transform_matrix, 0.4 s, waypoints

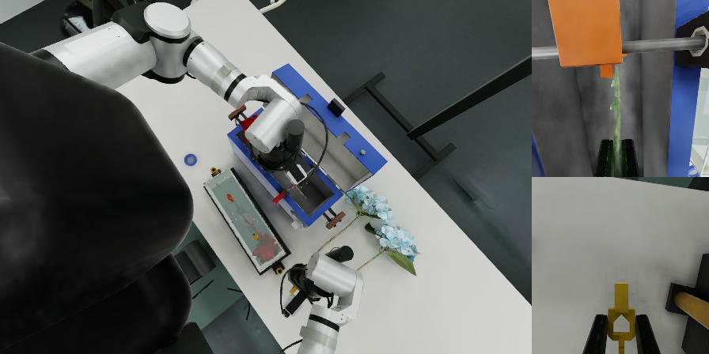R 199 -317 52, -33 -7 -94, -20 98 0, 24. L 350 25 177, 1 -11 -99, -100 -4 -1, 5. Camera 202 -124 894, 12 18 -98, 82 -58 0
right matrix: -0.921 -0.201 -0.335 0.199 -0.188 0.980 -0.071 -0.317 0.342 -0.002 -0.940 0.052; gripper: 0.024
left matrix: 0.043 -0.999 0.011 0.350 -0.993 -0.044 -0.112 0.025 0.112 -0.006 -0.994 0.177; gripper: 0.005

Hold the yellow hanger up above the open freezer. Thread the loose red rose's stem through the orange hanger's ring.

right matrix: -0.921 -0.201 -0.334 0.199 -0.188 0.980 -0.071 -0.317 0.341 -0.003 -0.940 0.052; gripper: 0.000
left matrix: 0.042 -0.999 0.019 0.352 -0.986 -0.044 -0.160 0.016 0.161 -0.012 -0.987 0.169; gripper: 0.000
